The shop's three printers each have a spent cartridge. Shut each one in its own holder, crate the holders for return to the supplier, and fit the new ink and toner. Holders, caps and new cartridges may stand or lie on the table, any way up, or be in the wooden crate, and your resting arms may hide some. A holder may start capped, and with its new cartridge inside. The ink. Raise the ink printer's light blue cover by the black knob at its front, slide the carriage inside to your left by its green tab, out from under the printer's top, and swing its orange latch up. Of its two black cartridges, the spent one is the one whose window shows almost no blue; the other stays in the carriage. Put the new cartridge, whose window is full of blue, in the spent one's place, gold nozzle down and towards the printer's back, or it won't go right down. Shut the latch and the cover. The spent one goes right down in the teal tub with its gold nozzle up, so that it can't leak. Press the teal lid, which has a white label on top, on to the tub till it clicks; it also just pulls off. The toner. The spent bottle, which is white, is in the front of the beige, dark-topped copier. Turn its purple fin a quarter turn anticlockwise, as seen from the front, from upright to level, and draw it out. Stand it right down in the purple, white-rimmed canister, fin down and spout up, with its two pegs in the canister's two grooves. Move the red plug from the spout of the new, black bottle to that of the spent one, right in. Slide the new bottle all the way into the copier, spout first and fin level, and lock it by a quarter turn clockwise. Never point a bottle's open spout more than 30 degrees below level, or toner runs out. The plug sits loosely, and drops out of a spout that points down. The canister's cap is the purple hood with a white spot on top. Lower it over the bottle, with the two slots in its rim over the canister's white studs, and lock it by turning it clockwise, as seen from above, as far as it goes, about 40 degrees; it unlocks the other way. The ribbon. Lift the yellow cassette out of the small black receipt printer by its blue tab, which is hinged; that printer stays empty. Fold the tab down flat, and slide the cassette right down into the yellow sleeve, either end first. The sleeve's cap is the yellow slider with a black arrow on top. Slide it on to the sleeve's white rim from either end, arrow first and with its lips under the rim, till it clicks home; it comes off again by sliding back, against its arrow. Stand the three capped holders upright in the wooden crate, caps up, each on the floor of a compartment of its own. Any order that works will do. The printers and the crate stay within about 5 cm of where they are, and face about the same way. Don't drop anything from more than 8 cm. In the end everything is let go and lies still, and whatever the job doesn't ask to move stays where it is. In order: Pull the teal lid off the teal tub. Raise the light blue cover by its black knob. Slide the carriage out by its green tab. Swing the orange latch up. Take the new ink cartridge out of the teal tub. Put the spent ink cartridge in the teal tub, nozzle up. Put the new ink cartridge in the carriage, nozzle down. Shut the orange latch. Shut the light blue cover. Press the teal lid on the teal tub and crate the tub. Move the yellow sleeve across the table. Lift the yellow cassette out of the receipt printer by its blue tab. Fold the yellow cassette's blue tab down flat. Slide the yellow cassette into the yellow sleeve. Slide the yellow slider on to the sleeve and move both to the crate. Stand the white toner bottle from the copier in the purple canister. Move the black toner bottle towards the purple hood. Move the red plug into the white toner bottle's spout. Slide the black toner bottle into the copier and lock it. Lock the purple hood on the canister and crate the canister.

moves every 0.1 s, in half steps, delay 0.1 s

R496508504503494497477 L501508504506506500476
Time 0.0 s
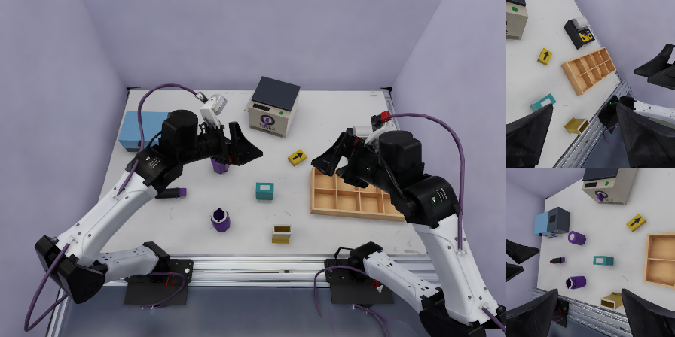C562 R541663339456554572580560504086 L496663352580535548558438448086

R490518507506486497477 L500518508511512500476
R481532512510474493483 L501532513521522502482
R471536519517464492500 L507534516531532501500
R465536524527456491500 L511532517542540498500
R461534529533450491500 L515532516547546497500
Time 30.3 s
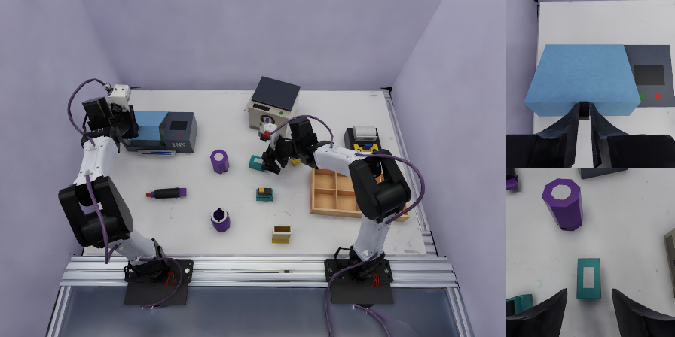C562 R505728380419554525530501595062 L399700402501558581600502497014

L503424558517502501500
L503436555514502500500
L504442557513502502500
L504448557511500500500
L504452557510500499500
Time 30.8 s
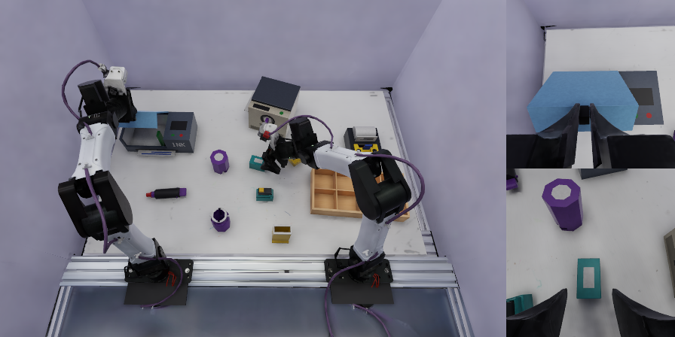C562 R505728380419554525530501595062 L399690410502553585600502496014

L504460557507500499500
L504464557507500499500
L504472557
L504478554
L504484554
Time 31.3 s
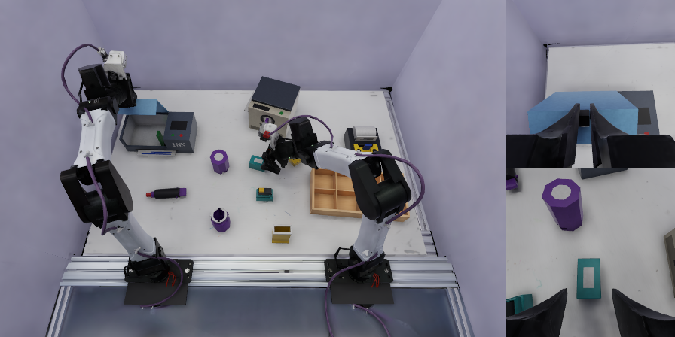C562 R505728380419554525530501595062 L400684421502550587600502496014

L504488554
L504496554
L504502551499498499500
L504508548
L504512545494498497500
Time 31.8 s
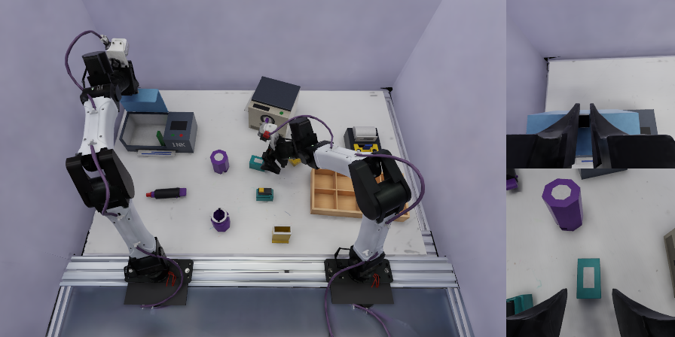C562 R505728380419554525530501595062 L400682431502548588600502496014

L503516541493498498500
L503520538493498498500
L502518523493498498500
L502520517493498498500
L502520514493498498500
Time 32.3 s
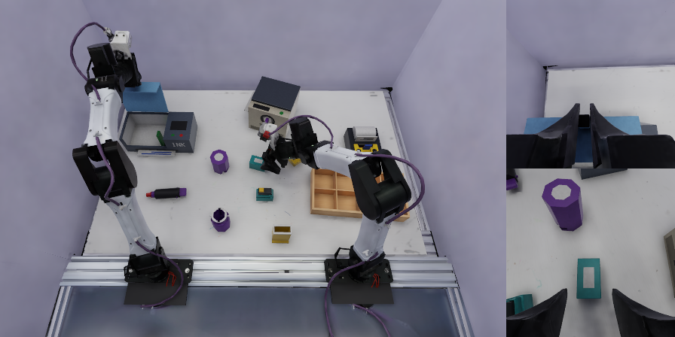C562 R505728380419554525530501595062 L400683440502548588600502497014

L502520517493498498500
L502520514493500498500
L502520511492500500500
L502522511492500500500
L501522513492500500500
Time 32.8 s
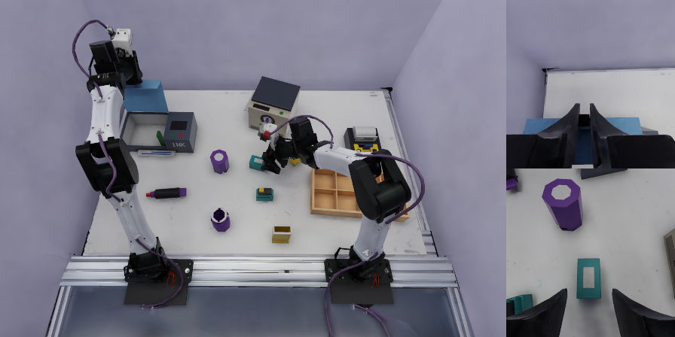C562 R505728380419553525530501595062 L401684443502548588600501497014

L502522511493500498500
L503520506493500498500
L501518501493500498500
L501518499494500500500
L501518499494500500500
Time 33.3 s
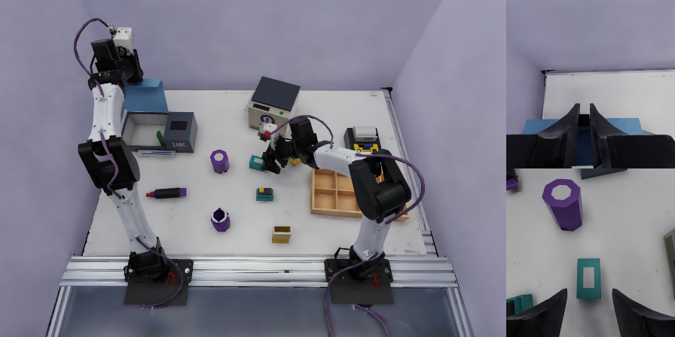C562 R505728380419553525530501595062 L401684445502548588600501497014

L502518496494500500500
L502518496494500500500
L502518496494500500500
L502516496494500500500
L500516497494498500500
L502516496494500500500
L500516497494500500500
L502516496494500500500
L502516496494500500500
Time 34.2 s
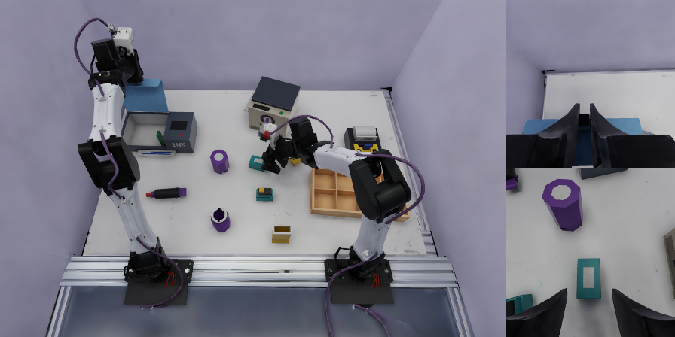C562 R505728380419553525530501595062 L401684445502548588600502497014

L502516496494500500500
L502514496
L500514497
L502514496
L502514496
L502514496
L502514496
L502514496496500498522
L502512496496500498522
L500508497496500498518
L499492496
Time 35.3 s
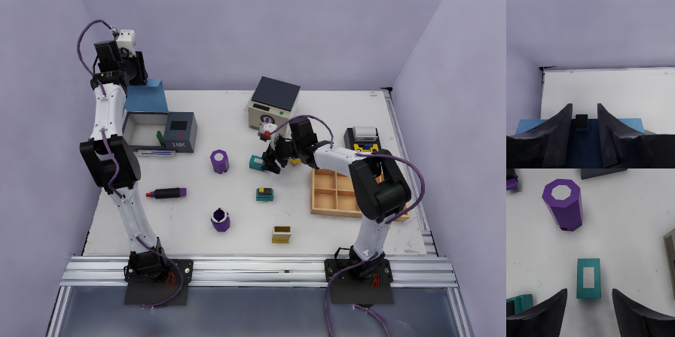C562 R505728380419553525530501595062 L401687445502551586600501497034

L499490496
L499490496
L499492496
L499470496
L497448497
L493426493
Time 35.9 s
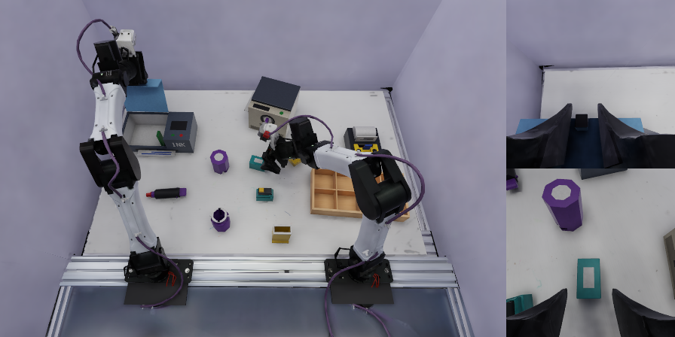C562 R505728380419553525530501595062 L401687444502553585600501497035

L487406493508498500500
L487396477513498502500
L486394464516500502500
L489412447516500502500
L486408433520500503500
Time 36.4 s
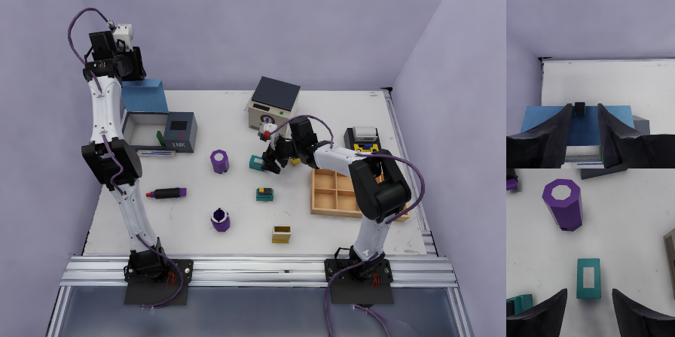C562 R505728380419553525530501595062 L402683440503559580600499497035

L484402422527500505500
L484402425531500507500
L483424439532502508495
L483442450532502508495
L494468467529504508492
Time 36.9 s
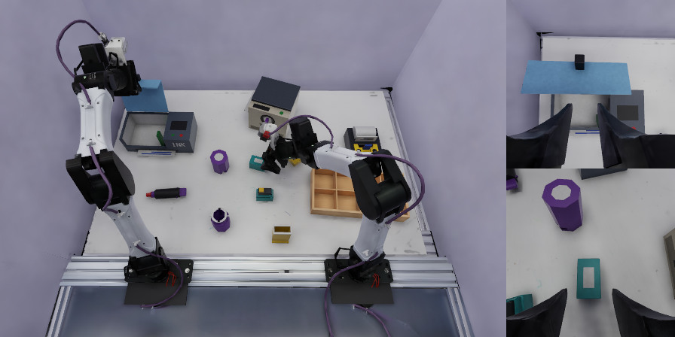C562 R505728380419553525530501595062 L402682421503564577600497499032

L502482479528504509495
L507480496529504508500
L510488505528504509500
L511492512525502509500
L518500513524502511500
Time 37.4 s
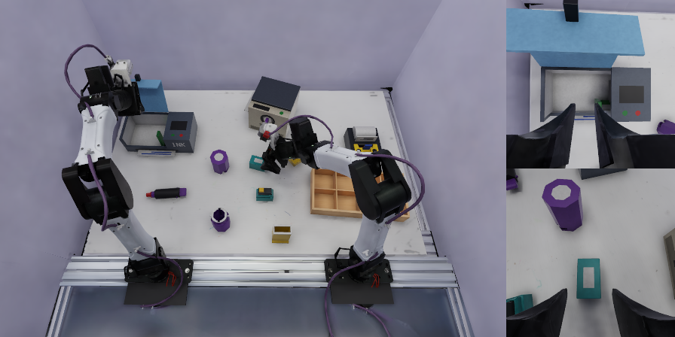C562 R505728380419553525530501595062 L403694412504568573600495499026

L512478522527502511500
L509480519525500512500
L507482516524500511500
L508502509521498511500
L507488513522500509500
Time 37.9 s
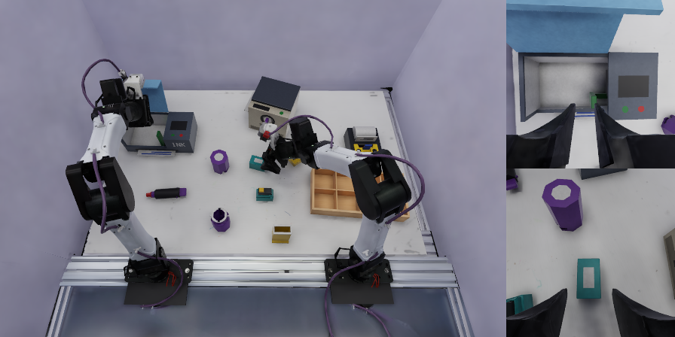C562 R505728380419553525530501595062 L408706408505573568600496497026

L505484514524498511500
L502474520527498511500
L504476519527498511500
L504476519525498509500
L499466525527498508500
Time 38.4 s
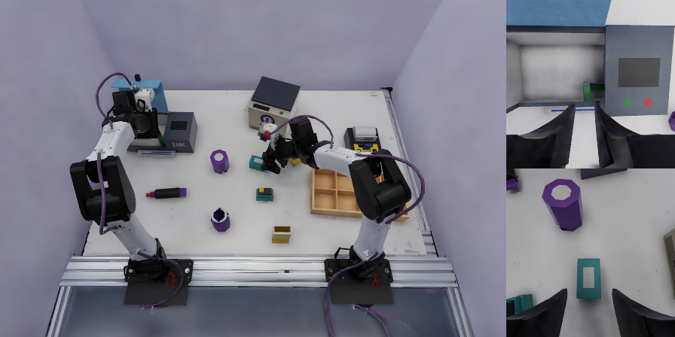C562 R505728380419553525530501595062 L411717403505578563600497496026

L496458528528498506500
L495454530528498506500
L496456528528498506500
L498458527528498506500
L498458527528498506500
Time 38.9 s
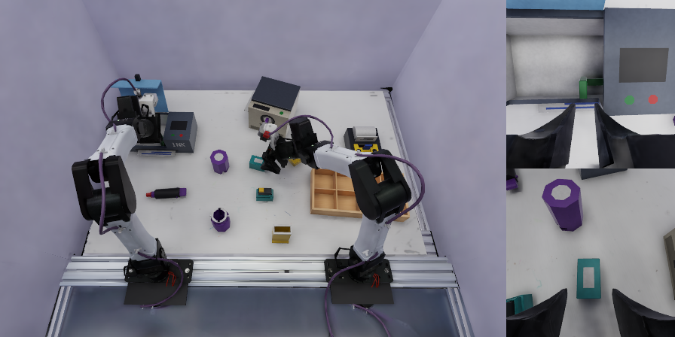C562 R505728380419553525530501595062 L412721401504579561600498496026

L498456527528498506500
L496452531530498505500
L495446535531498507500
L493442537531498507500
L495440538531498507500
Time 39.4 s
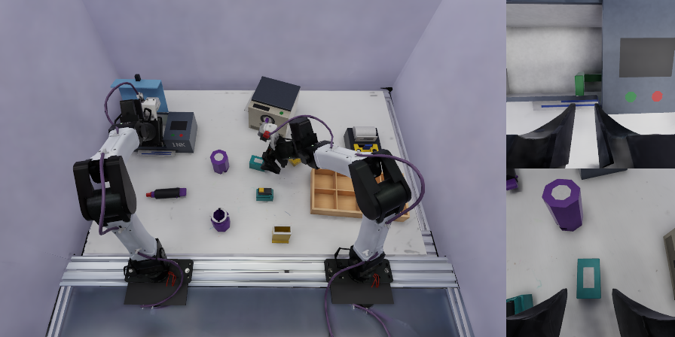C562 R505728380419553525530501595062 L413724399504580560600498496026

L495440538531498504500
L493440537531498504500
L493444537530498505500
L493456534525498504500
L495476527517498503500
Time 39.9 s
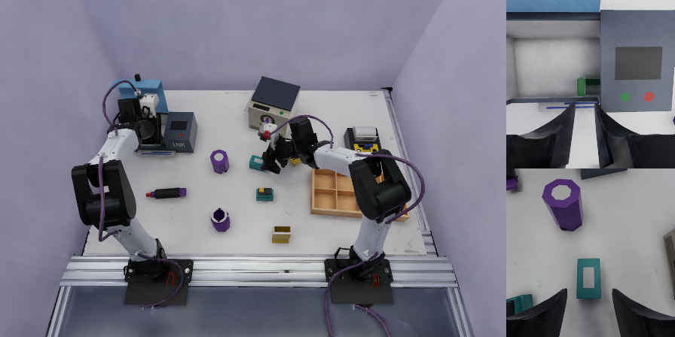C562 R505728380419553525530501595062 L413718401502575566600500496026

L497494520508498500500
L498502510
L500504506
L500508503
L500510500
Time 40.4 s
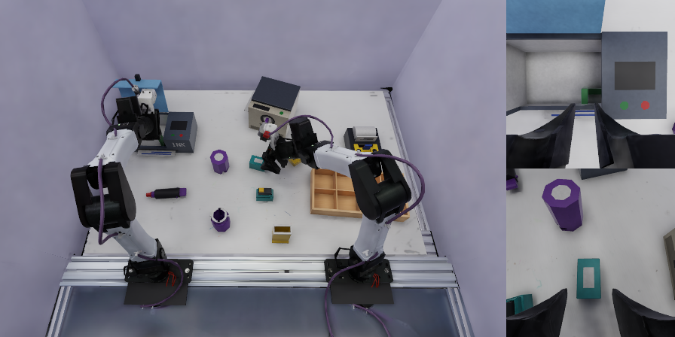C562 R505728380419553525530501595062 L412715404501571571600501497026

L500510500
L501510499
L501510499
L501506499
hold
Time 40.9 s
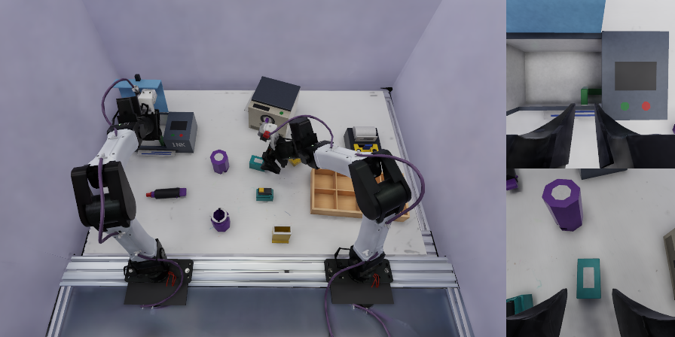C562 R505728380419553525530501595062 L412716404501571570600501497026

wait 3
L500510506
L500522511
L499532517
L498534521501502499500
L499526523
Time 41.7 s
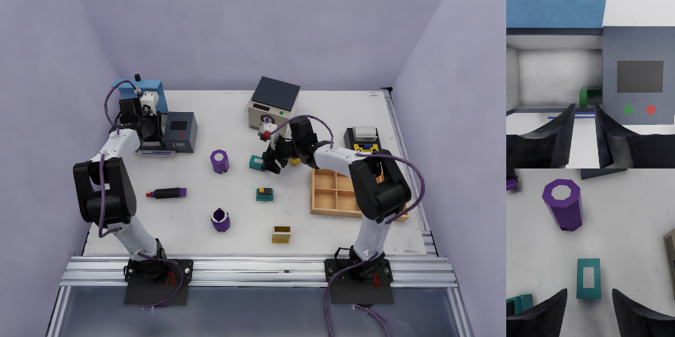C562 R505728380419553525530501595062 L412720404502573568600501497026

L499520523507502499500
L501508518507502499495
L504504513506502497495
L504502507504502496490
L504500504504502496490
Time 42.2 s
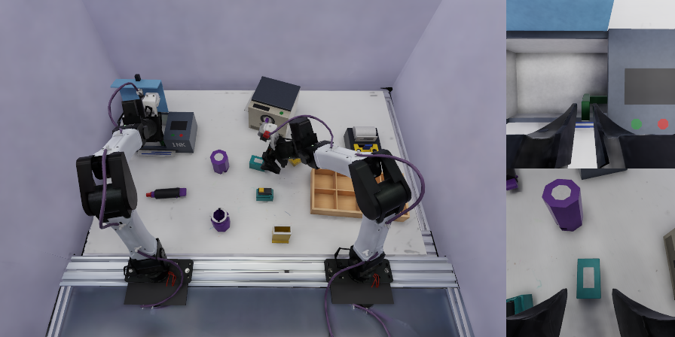C562 R505728380419553525530501595062 L412724407501572569600502497021

L506500503503504497490
L506500503503504497493
L503500503504502499494
L501500501503502500495
L501500501503502500495
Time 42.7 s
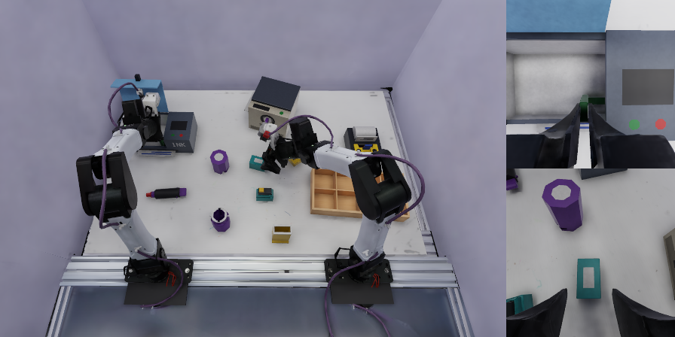C562 R505727380419553525530501595062 L412724407502572569600501497010

L501500501503502500495
L477500502503500500505
L455500501
L435500504
L422500505
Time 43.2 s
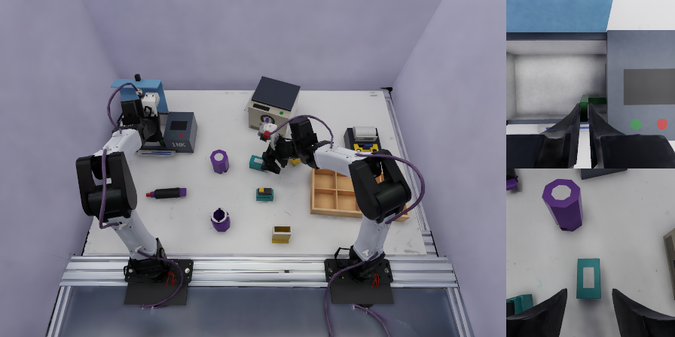C562 R505727380419553525530501595062 L411723407502572570600501497010

L419500505
L422502505
L425502505
L431502505
L446502504
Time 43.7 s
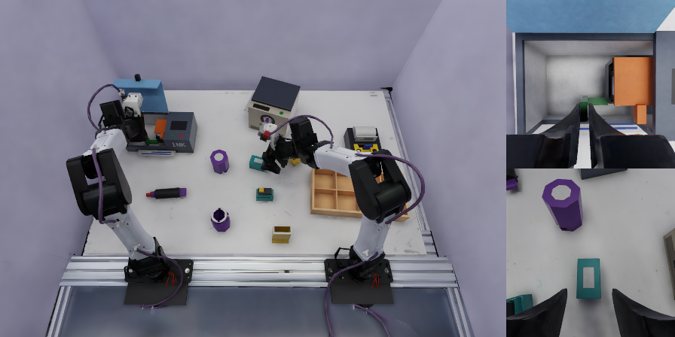C562 R505727380419553525530501595062 L397723408502570571600501497010

L456502503
L462502503
L462502503
L465502503
L473502503
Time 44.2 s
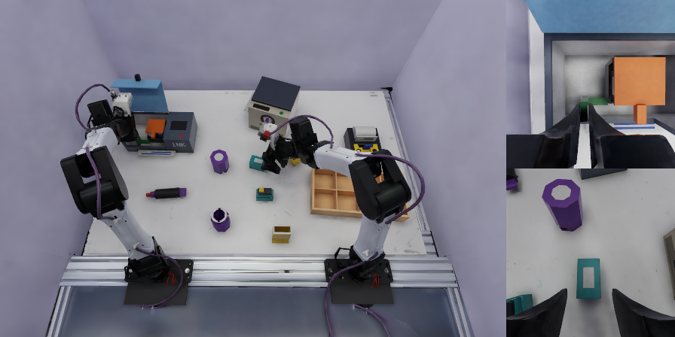C562 R505727380419553525530501595062 L390723408502570571600501497010

L477502502
L477502502
L473502503
L470502503
L476502504
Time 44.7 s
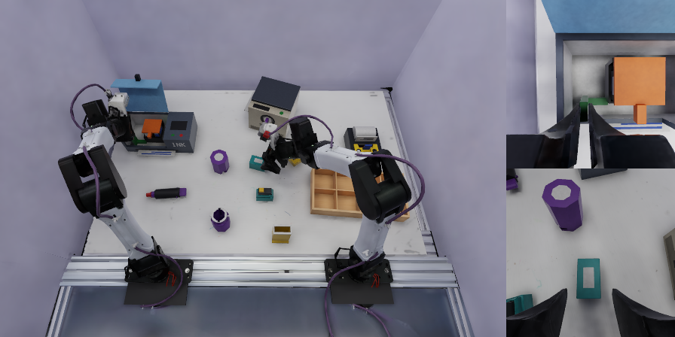C562 R505727380419553525530501595062 L386723408502570571600501497010

L483504502
L487504501
L487504501
L487502501
L487502501
L487502501
L487504501
L487502501
L497502503
L507500502500502500500
L507500502500502500514
L503500500500502500509
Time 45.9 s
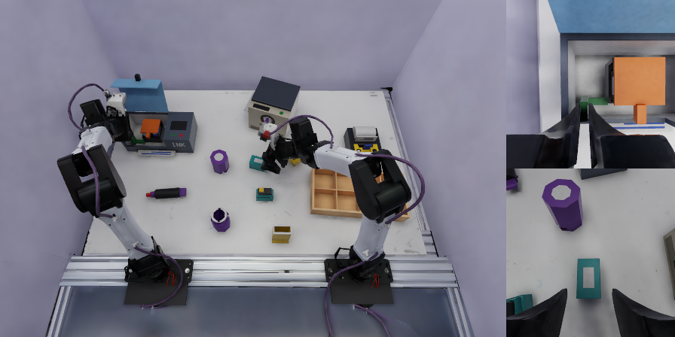C562 R505727380419553525530501595062 L386723408502570571600500497010

L503502500500502500507
L492502497
L492502497
L493502496
L494504497
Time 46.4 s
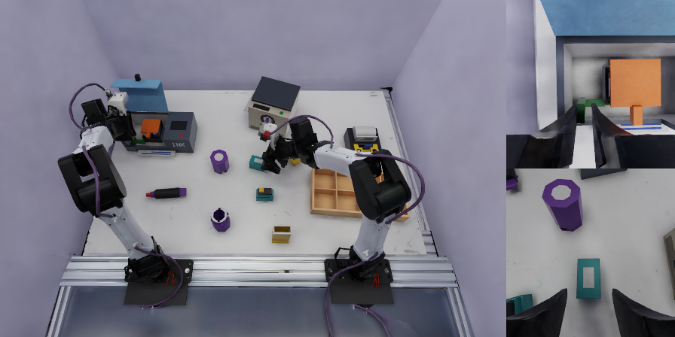C562 R505727380419553525530501595062 L387723409503570572600500496019

L493484487497500503500
L489466480496498504500
L495456472500498503500
L500444465504496504500
L513444452520496503500
L529452443532498502500
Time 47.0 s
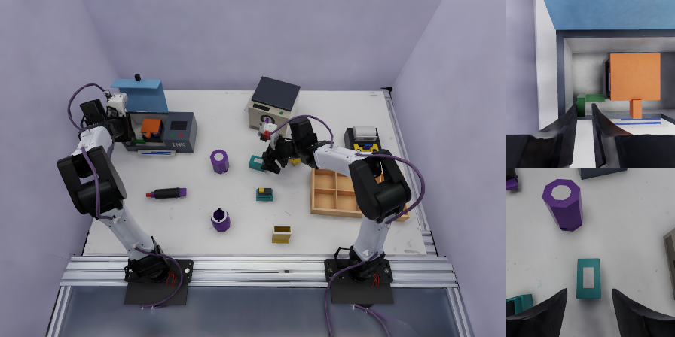C562 R505727380419553525530501595062 L387722406503570571600500496019

L543464435544498500500
L551462444555500497500
L533452474551500499500
L534450501558500500495
L533448521562502502495
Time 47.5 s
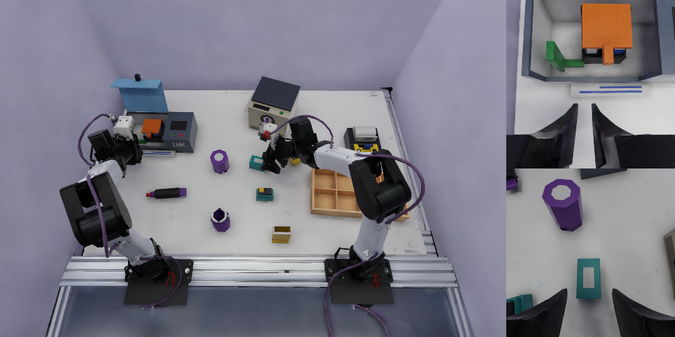C562 R505727380419553525530501595062 L396724390503558581600500497018

L533462518552502500491
L530466529542502501493
L521454552538502503495
L517464553532502502500
L514486539521500499500
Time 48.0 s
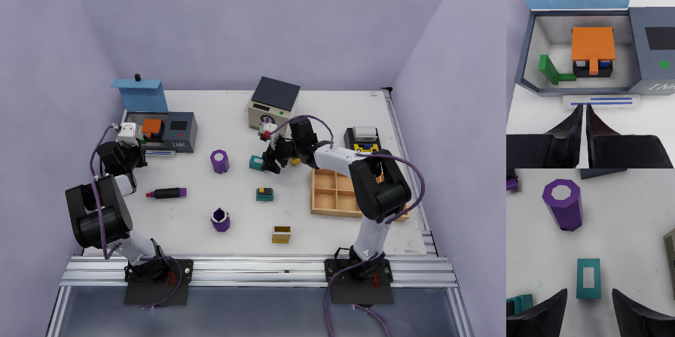C562 R505727380419553525530501595062 L400723393503539592600502496005

L509494527517498498500
L508490526514498498500
L506490524514498498500
L508492523513496499500
L508492523513496499500
